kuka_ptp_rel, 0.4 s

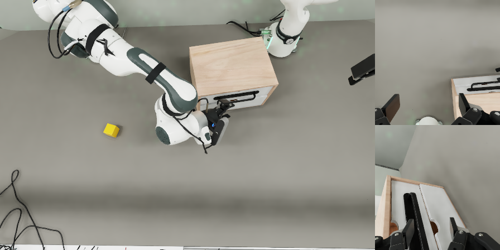R joints 33 62 18 -57 51 119 -35, 455 187 153, -46 74 -49, 51 -23 -83, 57. L joints -1 0 -4 -86 1 82 -9, 524 478 486, -8 2 -100, 5 -100 -3, 88. Camera 797 34 930, -34 -4 -94, 0 100 -4

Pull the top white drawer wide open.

R: PTP_REL {A1 -0.01, A2 0.42, A3 0.38, A4 -2.37, A5 0.79, A6 1.79, A7 -2.56}
R: GRIP(56.8)
